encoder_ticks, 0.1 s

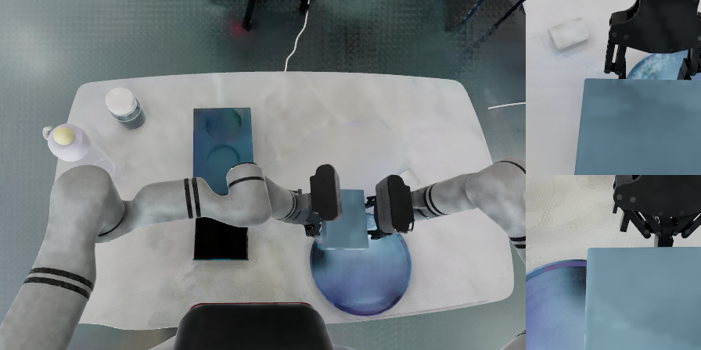R joints 22 64 -103 -95 -94 -89 114, 272 -298 117, 0 24 -97, 100 -1 0, 57. L joints -81 -110 137 71 103 52 -169, 273 -184 108, 0 -54 -84, -100 0 0, 0. Camera 150 0 853, 29 -7 -95, -1 -100 7
2295,2780,880,965,981,1036,3346,57,1123,798,3605,2854,3219,2643,128,0

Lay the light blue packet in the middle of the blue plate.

2280,2781,887,948,987,1043,3355,58,1119,789,3600,2849,3219,2634,132,0
